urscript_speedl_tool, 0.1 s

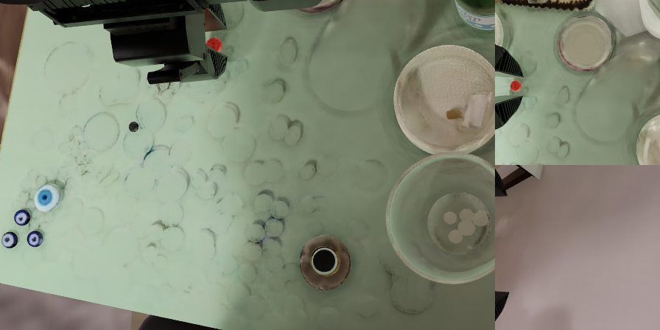R 233 692 243, -1 59 81, 100 -2 3, 94. L -251 839 198, 0 100 0, 4 0 -100, 21. Camera 859, -25 96 11, 97 25 0

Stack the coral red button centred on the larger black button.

speedl(in_tool([0.000, 0.000, 0.000, 0.00, 0.00, 0.00]), a=5) # right
rq_move(0) # right
speedl(in_tool([-0.003, -0.003, 0.030, 0.00, 0.00, 0.00]), a=5) # left
rq_move(200) # left
